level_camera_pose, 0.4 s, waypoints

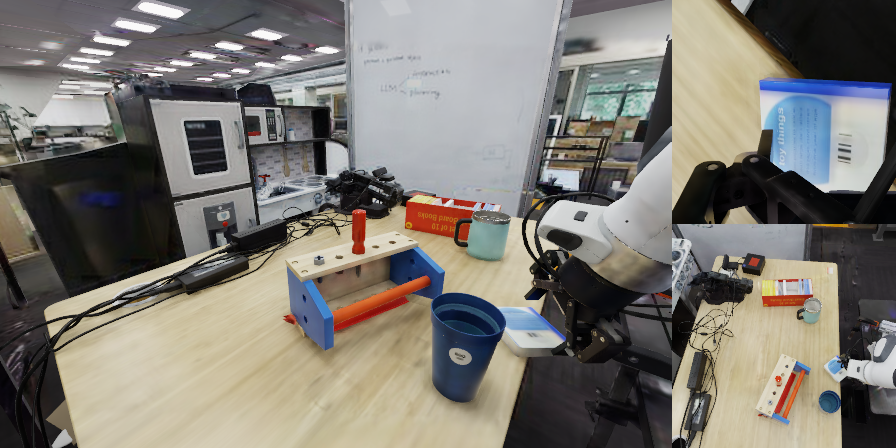R 324 305 361, 0 90 44, -2 44 -90, 84. Camera 342, -1 34 94, 100 1 0
R581576340500590544498544410084

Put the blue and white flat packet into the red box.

R581584343498590544504544410085
